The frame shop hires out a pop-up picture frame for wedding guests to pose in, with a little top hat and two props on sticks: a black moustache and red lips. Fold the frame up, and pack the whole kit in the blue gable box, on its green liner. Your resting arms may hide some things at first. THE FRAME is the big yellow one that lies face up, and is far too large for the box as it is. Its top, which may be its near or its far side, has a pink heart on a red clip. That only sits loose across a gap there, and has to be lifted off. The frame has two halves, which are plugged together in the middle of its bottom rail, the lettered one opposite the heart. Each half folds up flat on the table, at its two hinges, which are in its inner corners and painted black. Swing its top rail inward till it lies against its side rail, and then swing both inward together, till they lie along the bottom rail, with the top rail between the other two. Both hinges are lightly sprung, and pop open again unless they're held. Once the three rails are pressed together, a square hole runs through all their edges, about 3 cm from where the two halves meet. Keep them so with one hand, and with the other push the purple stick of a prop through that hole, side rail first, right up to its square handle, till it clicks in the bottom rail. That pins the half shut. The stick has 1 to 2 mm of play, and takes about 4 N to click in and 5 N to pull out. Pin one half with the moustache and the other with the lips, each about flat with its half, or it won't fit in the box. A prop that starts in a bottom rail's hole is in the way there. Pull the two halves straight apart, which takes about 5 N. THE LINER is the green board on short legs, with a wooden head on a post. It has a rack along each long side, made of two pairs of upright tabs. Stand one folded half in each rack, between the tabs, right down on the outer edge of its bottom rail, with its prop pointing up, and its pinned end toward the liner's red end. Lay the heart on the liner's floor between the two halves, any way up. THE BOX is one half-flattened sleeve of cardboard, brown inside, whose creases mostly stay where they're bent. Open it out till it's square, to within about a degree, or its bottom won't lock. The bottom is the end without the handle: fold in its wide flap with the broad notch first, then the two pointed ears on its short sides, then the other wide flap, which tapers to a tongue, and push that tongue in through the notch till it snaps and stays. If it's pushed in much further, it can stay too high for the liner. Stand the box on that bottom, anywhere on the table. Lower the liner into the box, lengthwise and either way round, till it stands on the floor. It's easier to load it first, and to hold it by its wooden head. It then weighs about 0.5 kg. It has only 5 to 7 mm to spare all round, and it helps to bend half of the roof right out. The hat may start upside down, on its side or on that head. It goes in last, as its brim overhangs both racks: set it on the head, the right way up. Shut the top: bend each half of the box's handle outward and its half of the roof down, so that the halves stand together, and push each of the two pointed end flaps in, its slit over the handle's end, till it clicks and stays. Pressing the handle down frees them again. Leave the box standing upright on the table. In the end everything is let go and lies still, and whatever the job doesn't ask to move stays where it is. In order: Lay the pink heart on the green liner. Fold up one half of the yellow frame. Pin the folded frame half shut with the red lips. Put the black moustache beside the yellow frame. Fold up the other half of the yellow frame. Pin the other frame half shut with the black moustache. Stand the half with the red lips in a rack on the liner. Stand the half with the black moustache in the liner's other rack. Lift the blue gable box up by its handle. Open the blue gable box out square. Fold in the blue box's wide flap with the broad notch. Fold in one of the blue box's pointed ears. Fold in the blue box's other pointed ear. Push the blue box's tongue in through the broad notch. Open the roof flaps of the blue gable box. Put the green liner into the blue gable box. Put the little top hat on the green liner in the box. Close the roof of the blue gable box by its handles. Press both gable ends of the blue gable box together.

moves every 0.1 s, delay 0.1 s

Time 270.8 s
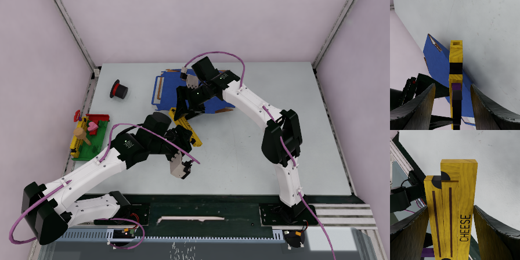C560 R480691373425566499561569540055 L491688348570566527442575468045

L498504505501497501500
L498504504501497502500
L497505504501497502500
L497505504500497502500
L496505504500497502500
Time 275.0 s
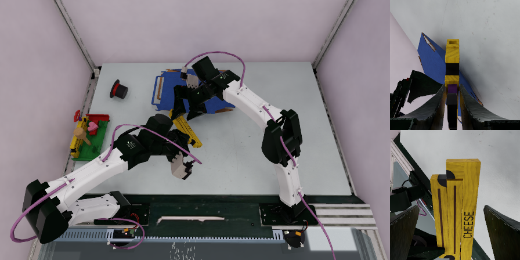C560 R480690373425566499560570539082 L490691349568568528441573466016

R515483508 L502493502
R522474511 L502493502
R526469514 L502493502
R519482507500498498500 L502493502
R510498499498497496500 L502493502
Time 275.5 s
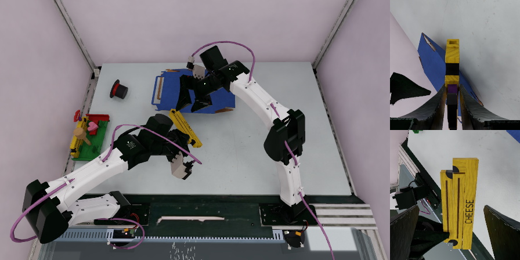C560 R487678379422563504559571540082 L490691349568568528441573467016

R504513494496496495500 L502494502
R500517493496496495500 L502494502
R512515490499497494500 L490496499500496499490
R525513486502499492500 L479498497498493498490
R536514482504500490500 L470499495497490498490
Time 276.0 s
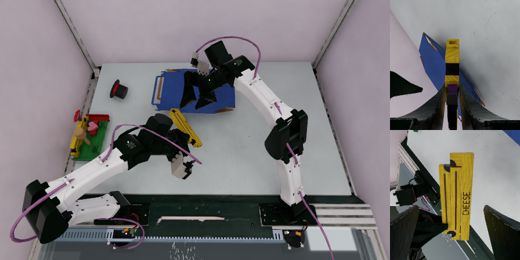C560 R490681377425566500561570538082 L490690349569567529442574468016

R544505482508501489500 L465504497493486499490
R547497486512501490500 L465515498489484500490
R547497489513502489500 L468523499486483501490
R547504488511502488500 L468525501485482501490
R548509488510502487500 L468523502485481501490
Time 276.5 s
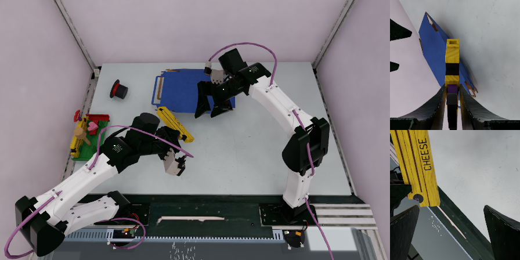C560 R506680369431572507568561541082 L481687350567564537451576457016

R547512488509502486500 L469520503486481500490
R548511487509502486500 L469519504486480500490
R549510486509501485500 L469517505487480500490
R550510485508501485500 L470516505487480500490
R551510485507502485500 L470514505488480500490
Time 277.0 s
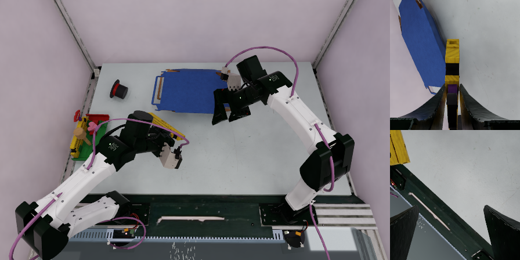C560 R521681363439578516575549544082 L472689354561567542463571440016

R552511483507502485500 L470513505488479499490
R551512483506502485500 L471511506488480499490
R551512482505501484500 L471510507488479499490
R551512482505501484500 L472509507488480499490
R550513482505501484500 L473509507488480499490
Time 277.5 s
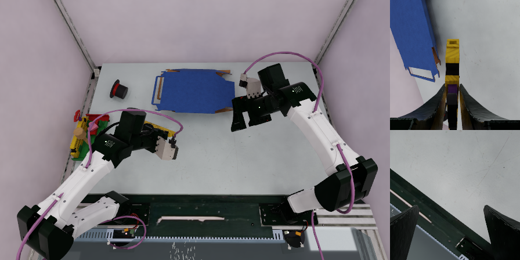C560 R538681357449581527581536545082 L464691357553570548478566428016

R552513481504501484500 L472510507487480498490
R552512480504501484500 L472511506487479498490
R551512481504501484500 L472511505487480498490
R551513480503501484500 L473511504487480498490
R552512479503500484500 L473511504487480498490
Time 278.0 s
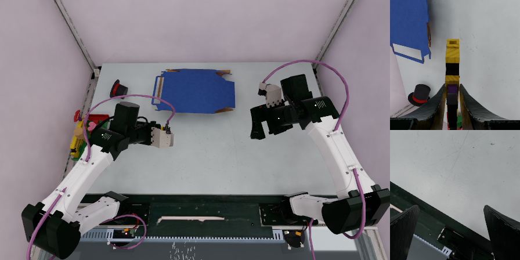C560 R555682351460584537587523544082 L456692362546573551496559419016

R550512480502500484500 L473510504487480498490
R551512479502500484500 L473511504487480498490
R550512478501500484500 L472511503487480498490
R549512478501499484500 L473511502487480499490
R534511483499498487500 L470512503486478498490
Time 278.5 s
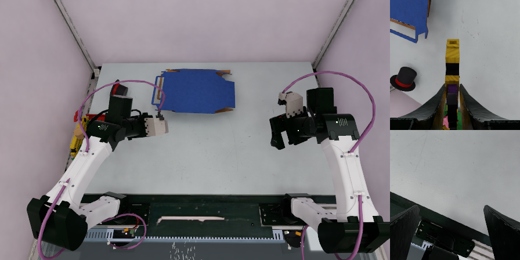C560 R572683345473584547591507540082 L448692366538576553515551415016

R520511488496496491500 L467512504485475498490
R509511493494496493500 L463512506484473497490
R506511495493497495500 L461513505483472497490
R505511495493498496500 L462513503483472496490
R505511495493499496500 L463514501482472496490
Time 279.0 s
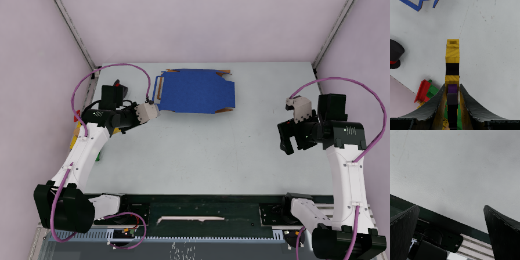C560 R576683343476584549591502541082 L435693374525582552542539418016

R505511495493499496500 L464514500482472496490
R505511495493499496500 L464514500482471496490
R505511496493499496500 L464514499481471496490
R505510495493499496500 L464514497481471496490
R505511495493499497500 L465513496481471495490
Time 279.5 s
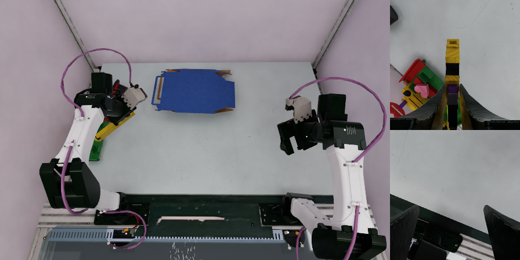C560 R576683343476584549591502542082 L424695380515587548564528429016

R505511495493499497500 L465514494481471495490
R505510496494499497500 L466514493480470495490
R505510496493500497500 L467514492480470495490
R504510496493500497500 L467514491479470495490
R504510496493500497500 L468514490479470495490
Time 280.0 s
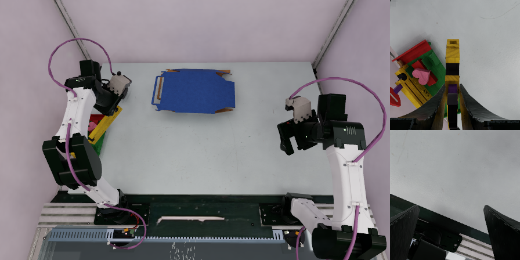C560 R576683343476584549591501542082 L411696387507591540584516449016

R505510496493500497500 L468514489479470494490
R505510496493500497500 L469514487479470494490
R505510496493500497500 L470516485478470494490
R505510495494500497500 L473516483478471494490
R505510495494500497500 L482515480480477495490
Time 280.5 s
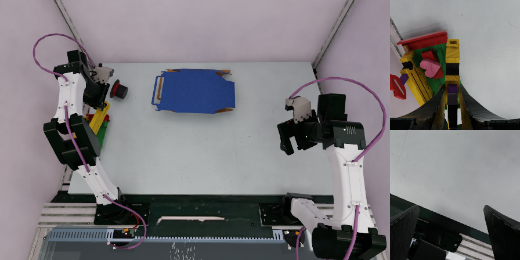C560 R576683343476584548591502542082 L398698394501595531597507475016

R504509496494500497500 L488517477481480495490
R504507496495500497500 L492516475482483495490
R504507497495500497500 L493515476484484495490
R504507497496500497500 L494517477485487496490
R504506497496500497500 L496517475486490497490
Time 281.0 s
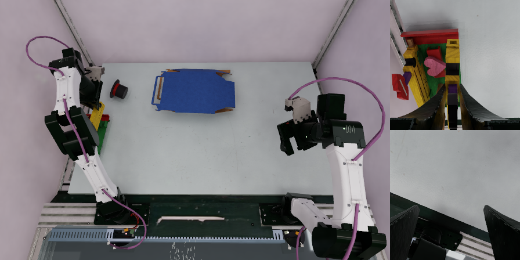C560 R577684343477585547591502542082 L393702395501597524599502490016

R503506497496500497500 L499516476487493497490
R503506497496500498500 L499516477489494497490
R503506497496500498500 L499516477489494498490
R503506497496499498500 L499518477489495498490
R503506497496499498500 L500520476488495498490
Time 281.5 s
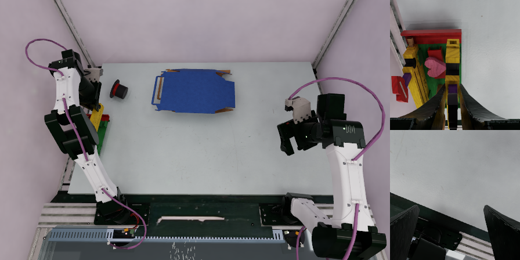C560 R577684343477585547591501542082 L392704395500597523600502491016

R503506497496499498500 L501518476488495497490
R502506497496500498500 L501516476489495497490
R502506497496500498500 L501514476489495497490
R502506497496500498500 L501515476488495497490
R502505497497500498500 L501513475488495498490
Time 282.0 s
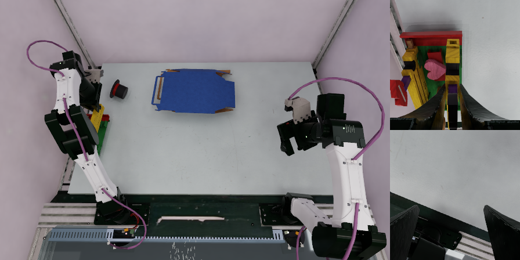C560 R577685343478586546591501542082 L392705395500597523600502491016

R502505498497500498500 L501513475488495498490
R502505498497500498500 L501513475488495498490
R502505498497500498500 L501513475488495497490
R502505498497500499500 L501513475488495497490
R502505498497500499500 L502513475488495497490
R501504498497500499500 L501513475488495497490
R501503498 L501513475488495497490
R501503498 L501513475488495497490
R501503498 L501513475488495498490
R501503498 L501513475488495498490
R501503498 L502512476489495497490
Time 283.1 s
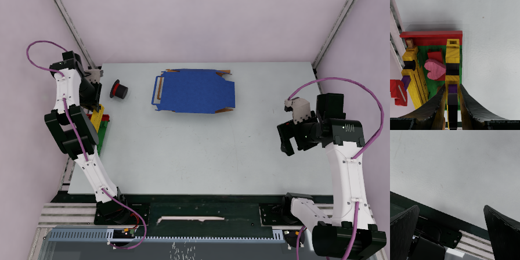C560 R577685342478586545591502542082 L392705394500597522600502492016

R501503498 L503511477489496497490
R501503498 L503511478489496497490
R501502499 L503510478490496497490
L503510478490496497490
L503510478490497497490
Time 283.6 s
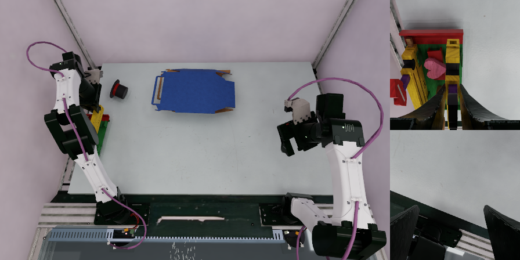C560 R578686342478587544591502541082 L392706394500598522600501493016

L503510479490497498490
L503509479490497498490
L503510479490497498490
L503510479490497498490
L503509479490497498490
L503509479490497498490
L503509479490497498490
L503509479490497498490
L503509479490497498490
L503508481491497498490
L502506485493498498490
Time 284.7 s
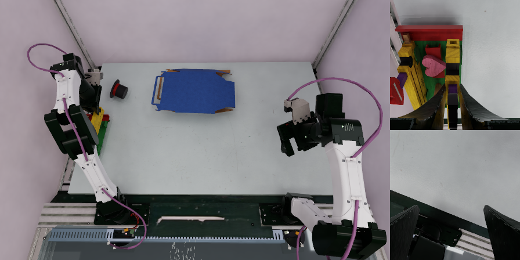C560 R578686342479587544591502542082 L392707391501599517600500494016

L501504491496498498490
L500502495497499499490
L501502496
L501502497
L501501498
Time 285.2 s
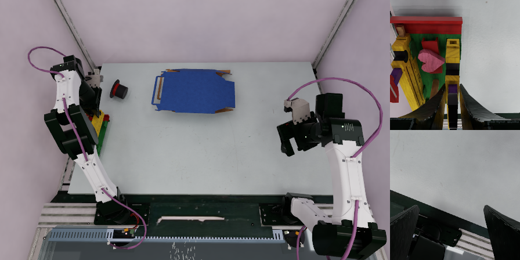C560 R578686342479587544591502542082 L392708390501599514600499495016

hold
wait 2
L501500499
L500500500500499500490
hold
hold
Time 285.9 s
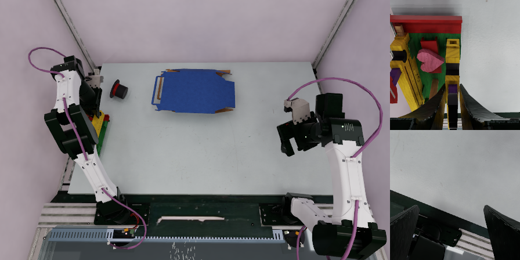C560 R578686342479587544591502542082 L392709389501599514600499496016

L500504501
L500509500
L500513499
L499515500
L499512503
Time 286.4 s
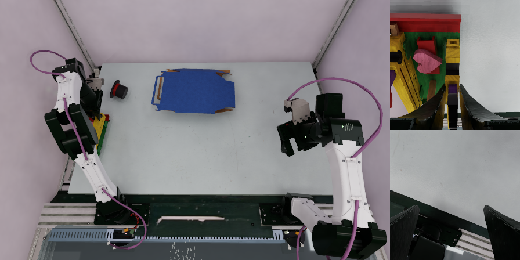C560 R578686342479587544591502542082 L393712388502599511600498496016

L498510504503500501490
L499508504503501500490
L499507504503501500490
L499507504503501500490
L499507504503500500490
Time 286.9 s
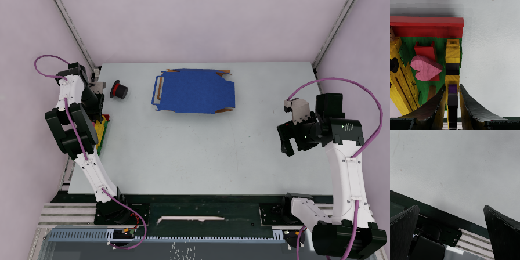C560 R578686342479587544591502542082 L392717388501599511600499496016

L499505504503500500490
L499502504503500500490
L499500504503501500490
L499500504503501500490
L499500504503500500490
L499500504503500500490
L499500504503500500490
L499500504503501500490
L499500504503501500490
L499500504503501500490
L499500504503500500490
L499500504503500500490
L499500504503500500490
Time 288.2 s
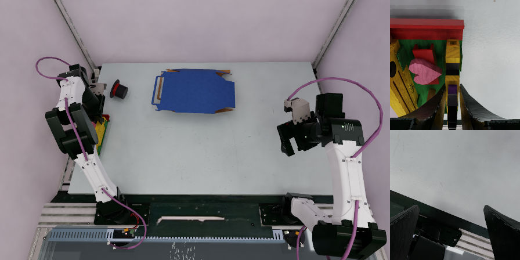C560 R578686342479587544591501542082 L393718387501599511600499496016

L499500504503500500490
L499500504503500500514
L499500504503501500512
L499500504503501500512
L500498504
L501497504
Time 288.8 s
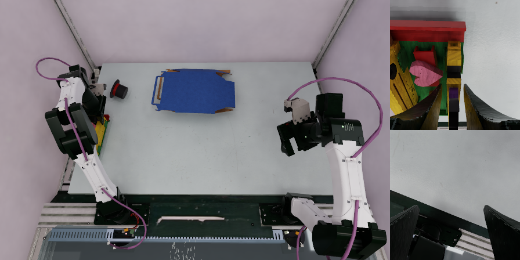C560 R578686342479587544591501542082 L392719388501599512600499497027

L501497503
L501497502
L501496502
L501478502
L501459501
L501441501
L502432501
L510437495500499496500
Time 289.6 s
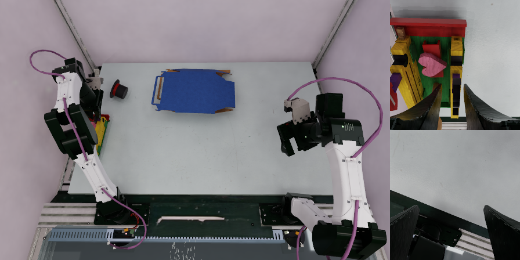C560 R578686342479587544591501542082 L391705391499599517600501497027

L518446490498497492500
L529471488498494485500
L538491489500491479500
L543505492502490475500
L544503497507488475500
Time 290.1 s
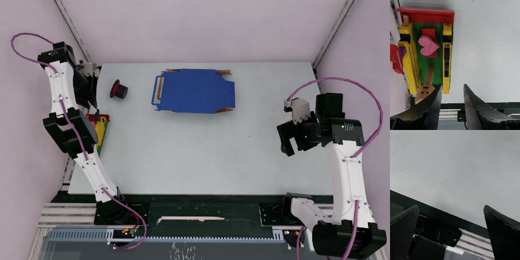C560 R578686342479587544591501542082 L398696388510598516599489504027

L541493506514487477500
L539487511518486478500
L538487514519486478500
L537490516519486477500
L537492517518486477500
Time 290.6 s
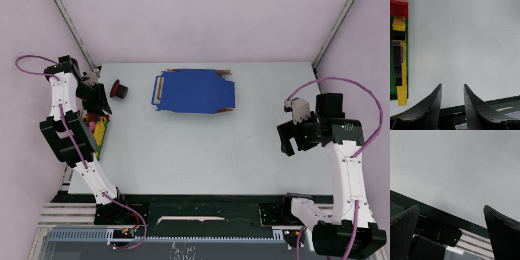C560 R578686342479587544591501542082 L410699386530592527592465519027

L537492518519486477500
L536490519519486477500
L537487520520486477500
L537485521520487477500
L538485521520488477500
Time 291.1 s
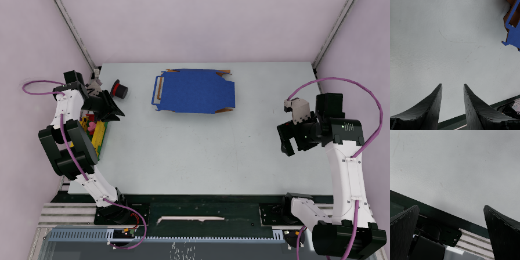C560 R578686342479587544591501542082 L421704386542579544575442532027

L539485521520488477500
L539484521521489477500
L539482521521489477500
L537480522522489478500
L535478522522490478500
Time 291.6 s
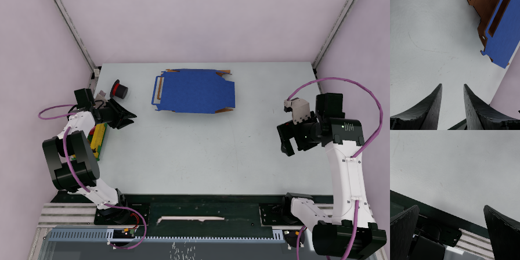C560 R578686342479587544591501542082 L433710387549562561551423537027

L533477521522490479500
L531475521522491480500
L530474520522491481500
L528474521521490482500
L524478520520490484500
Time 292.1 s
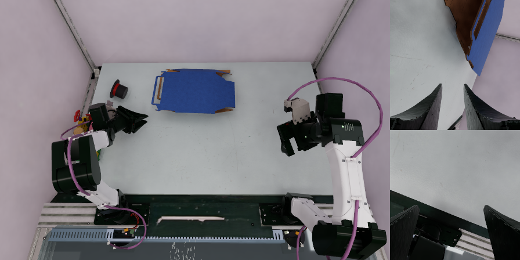C560 R578686342479587544591501542082 L444711389551541575527409532027

L517482518516492488500
L513484517514492489500
L511482516514493491500
L509484513513495493500
L508489511510496495500
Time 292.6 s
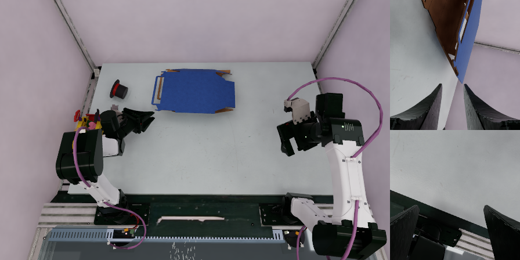C560 R578686342479587544591501542082 L449712393547528584511404526027

L508489510509498497500
L509491510509499498500
L508493508507500499500
L507495507506500499500
L507494507506500500500
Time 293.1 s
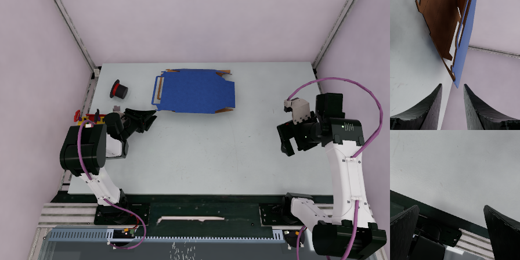C560 R578686342479587544591501542082 L451712394546524585508403523027

L506493506506501500500
L506493505506501500500
L505492505506501500500
L506491505506501501500
L505492504505501501500
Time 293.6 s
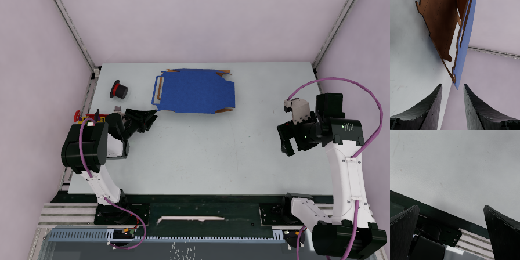C560 R578686342479587544591501542082 L451713395546523586507403522027

L505492504505501501500
L505492504505501501500
L505492504505502501500
L505492504505502501500
L505492504505502501500
L506492504505502501500
L506492504505502501500
L505492504505501501500
L503493504504501501500
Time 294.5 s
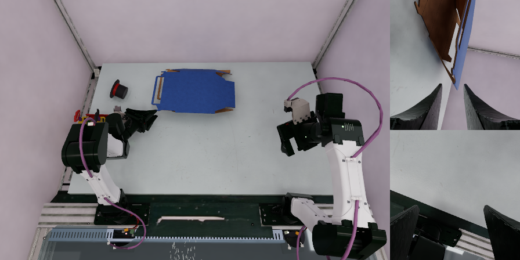C560 R578686342479587544591501542082 L452712395546522586507403521027

L501494504504500501500
L500495504
L500495504
L500496503
L500496503
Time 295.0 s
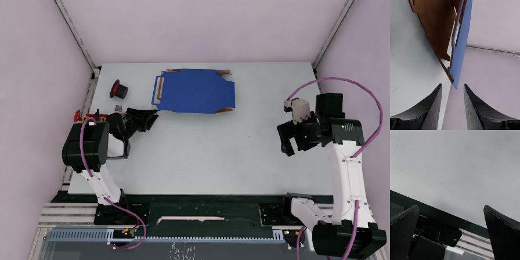C560 R578686342479587544591501542082 L452711395547521586508402519027

L500496503
L499497503
L499496503
L500497503
L500497503
L500497503
L499497503
L499497503
L499497503
L500497503
L506501514504500499500
L512505525506500498500
L511506523505500498500
L512502523506499496500
L509493521508499496500
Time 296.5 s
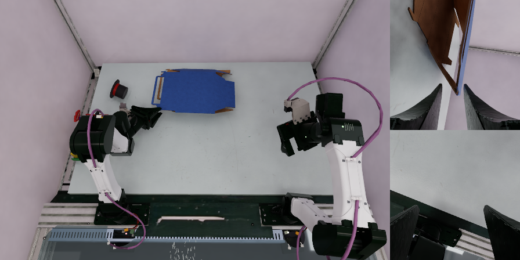C560 R578686342479587544591501542082 L457716401549518585507402517027

L509492525509498495500
L505494517506498496500
L505494513505499496500
L505493511505499497500
L505494513505499497500
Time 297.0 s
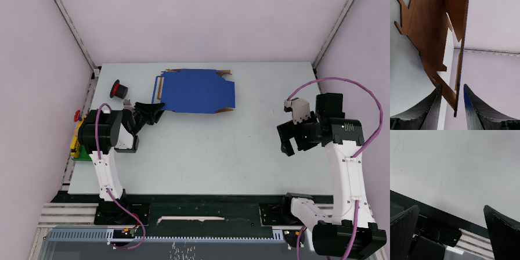C560 R578686342479587544591501542082 L459715408548510587504401509027

L505497512503499497500
L503497508502499498500
L502496507502499498500
L502496508502499498500
L503497508502499498500
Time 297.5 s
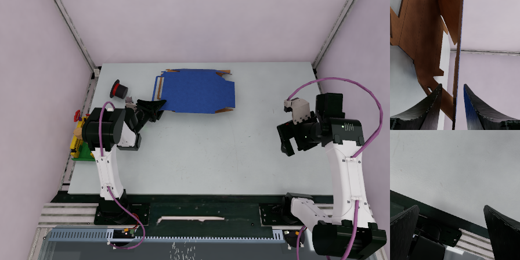C560 R578686342479587544591501542082 L461715411548506588503400506027

L503499507
L502498505
L501498504
L500498503
L500498502
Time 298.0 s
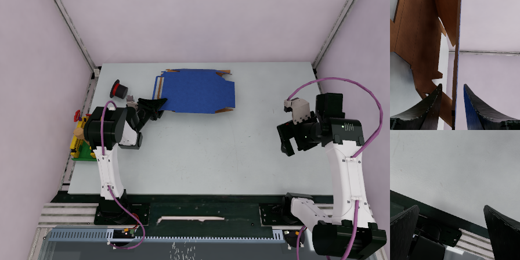C560 R578686342479587544591501542082 L461714413548505588503400504027

hold
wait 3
L500499501500500498472
L500499501500500498472
L500500501501500499482
L500504499
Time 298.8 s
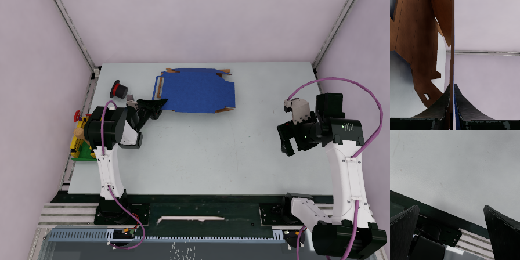C560 R578686342479587544591501542082 L461713413548503588501400503002

L500504499
L500503499
L500504500
L500503500
L500504499
L500503500
L500503499
L500503500
L500503499
L500503500
L500503500
L500503499
L500503499
L500503500
L500503499
L500503497498504500498
L501503494499508500498
L502502491499512500498
L503502488499516500498
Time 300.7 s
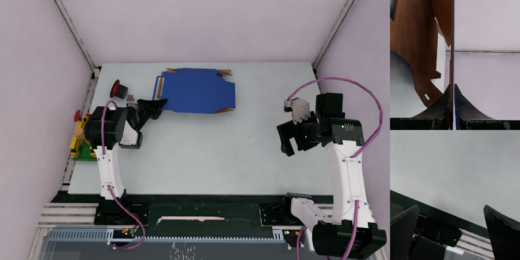C560 R578686342479587544591501542082 L462713413550503586501400502002

L502502487499517500498
L502502486499518500498
R494504513498503503460 L504503486499518500498
R488508526497507506460 L504504485498517500498
R484511539495511509460 L504504486498515500498
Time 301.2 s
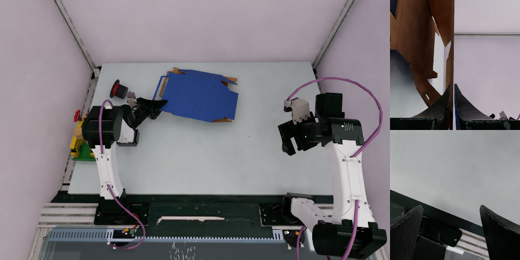C560 R576687343477588542591504541044 L463712411563501577501400500002

R488507536498511507460 L502505488497512500498
R488505539499513508460 L502505488497511499498
R486502540501514508476 L501505489497512499498
R483503546500515509500 L500505489497512499498
R486504539500513508500 L499504490498510500498
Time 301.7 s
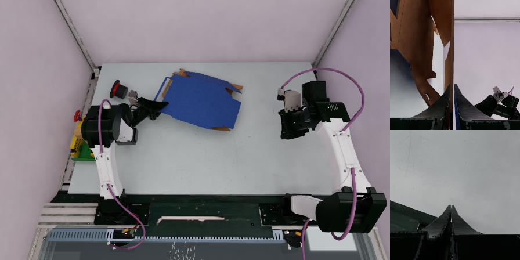C560 R571692356474589537594515529000 L464712408571500570500400500002

R486505539499513508500 L499504489498510500498
R485503540500514509500 L500503489498511500498
R482503547499515510500 L500503489498512500498
R485503538500512509500 L499504491498510500498
R484504537499512510500 L498504490497510500498
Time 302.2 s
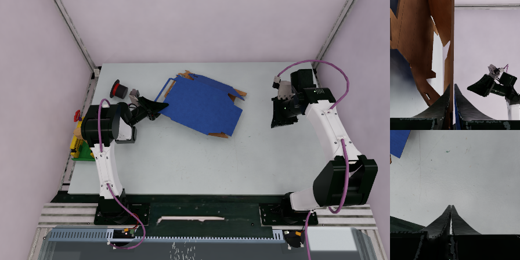C560 R566697371472589535596525513000 L465712406578500562500400499002

R482503538499513511500 L498504489497511500498
R479503546498514512500 L498504489497512500498
R482503537499511510500 L498504490498510500498
R482504536498511510500 L498505490497510500498
R481503536498512511500 L498505489497510500498
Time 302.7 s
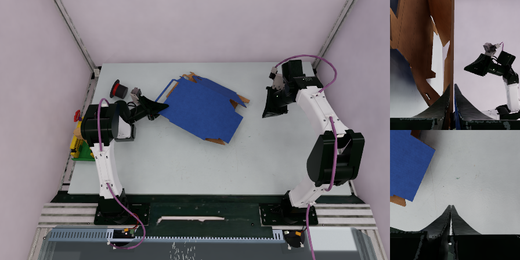C560 R561701382469589535594533499000 L465712405583499556500400499002

R478503545498514512500 L498505489497511500498
R482504536498511510500 L497504490497509500498
R482505534497511511500 L497505490497510500498
R481504536497512511500 L497505489496510500498
R478504544497514512500 L497505489497511500498
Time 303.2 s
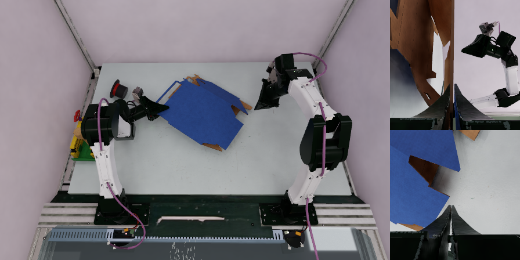C560 R556704395466587535590542485000 L466712403588499548500400498002

R481504534498511510500 L496505490496509500498
R481505533497511511500 L496505491496509500498
R481504534496512511500 L496505491496508500498
R479503544497513513500 L496505491496508500498
R483504532497510510500 L496505492496507500498
